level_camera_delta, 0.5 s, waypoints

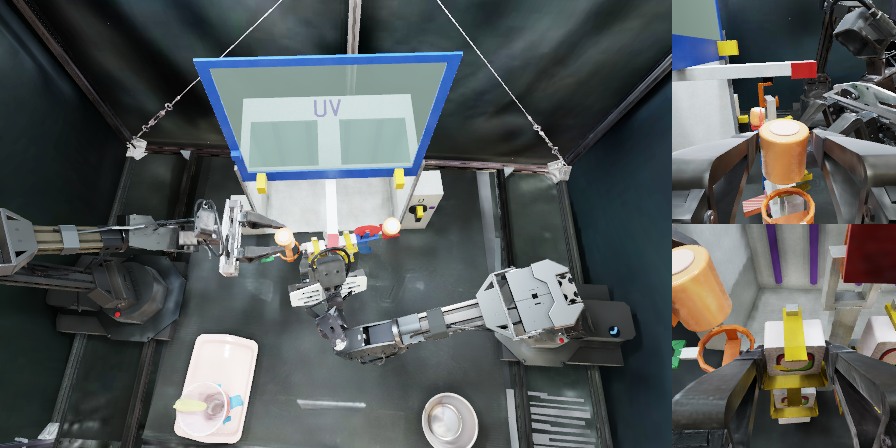R -35 808 279, -25 31 91, 97 7 24, 37. L -105 755 291, 100 -5 -1, -1 5 -100, 37. Camera 1000, 1 92 39, 100 -1 0

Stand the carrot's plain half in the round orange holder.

R498494508501515501463 L502510503499499502463
